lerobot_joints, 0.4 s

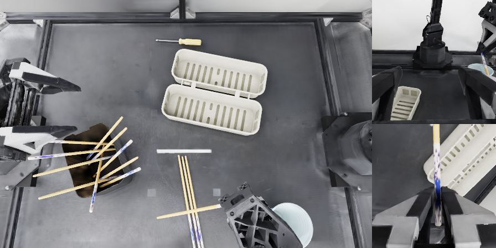R joints 35 11 -7 -30 98 -1, -127 -99 246, 50 11 -86, 69 55 47, 5. L joints 0 -54 66 0 -15 -1, 7 168 334, 2 -100 4, -100 -2 2, 57. Camera -123 -4 691, 28 0 -96, 0 -100 0
{"right_j1.pos": 35.0, "right_j2.pos": 11.0, "right_j3.pos": -6.6, "right_j4.pos": -29.6, "right_j5.pos": 98.1, "right_j6.pos": -1.2, "right_grip.pos": 9, "left_j1.pos": 0.3, "left_j2.pos": -54.0, "left_j3.pos": 66.4, "left_j4.pos": 0.5, "left_j5.pos": -15.1, "left_j6.pos": -1.2, "left_grip.pos": 100}

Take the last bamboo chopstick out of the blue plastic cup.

{"right_j1.pos": 37.2, "right_j2.pos": 23.7, "right_j3.pos": -9.4, "right_j4.pos": -28.3, "right_j5.pos": 91.2, "right_j6.pos": 57.1, "right_grip.pos": 0, "left_j1.pos": 0.3, "left_j2.pos": -54.0, "left_j3.pos": 66.4, "left_j4.pos": 0.5, "left_j5.pos": -15.1, "left_j6.pos": -1.2, "left_grip.pos": 100}
